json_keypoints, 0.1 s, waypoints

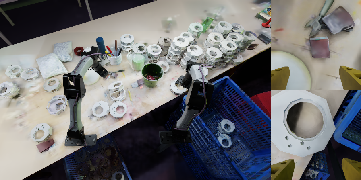R 329 -400 89, -1 1 -100, -62 -79 0, 65. L 498 199 82, 21 -17 -96, -71 -70 -3, 70. Camera -183 -30 979, 50 -2 -87, -4 -100 1
{"right": {"points": [329.8, -401.2, 209.4, 355.1, -366.9, 89.4, 302.3, -433.9, 89.4]}, "left": {"points": [473.3, 219.6, 197.5, 466.3, 167.3, 80.6, 530.6, 230.8, 83.3]}}

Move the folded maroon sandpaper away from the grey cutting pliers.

{"right": {"points": [332.1, -400.9, 206.8, 354.8, -364.3, 86.8, 307.1, -436.1, 86.9]}, "left": {"points": [483.9, 210.2, 179.5, 468.9, 157.5, 63.6, 537.4, 216.7, 63.1]}}
